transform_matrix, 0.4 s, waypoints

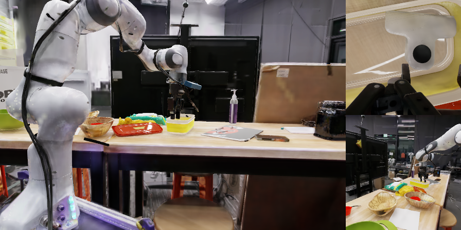R 580 -122 69, -9 0 -100, -100 2 9, 54. Camera -390 -577 229, 89 43 -14, 44 -90 2
matrix: -0.021 -0.996 -0.088 0.580 -1.000 0.021 0.000 -0.122 0.002 0.088 -0.996 0.069; gripper: 0.054

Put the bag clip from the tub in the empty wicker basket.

matrix: -0.009 -0.998 -0.067 0.587 -1.000 0.009 -0.005 -0.124 0.005 0.067 -0.998 0.033
